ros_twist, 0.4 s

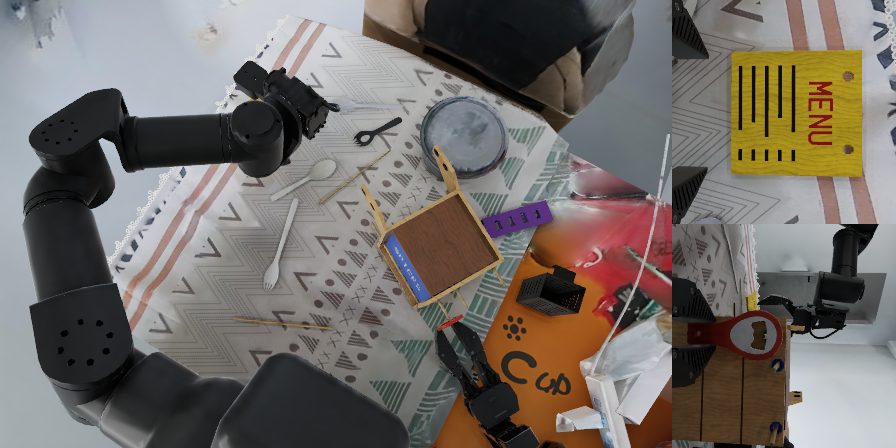R 276 -150 76, 52 85 -2, 85 -52 2, 21. L 469 272 36, 0 0 -100, 98 -18 0, 95. Camera 164 18 1035, 19 11 -98, 49 -87 0

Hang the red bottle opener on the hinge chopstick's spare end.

right_twist: {linear: {x: 0.038, y: 0.061, z: -0.002}, angular: {x: 0.00, y: 0.00, z: 0.00}}
right_gripper: {position: 0.000}
left_twist: {linear: {x: 0.000, y: 0.000, z: 0.000}, angular: {x: 0.00, y: 0.00, z: 0.00}}
left_gripper: {position: 0.096}
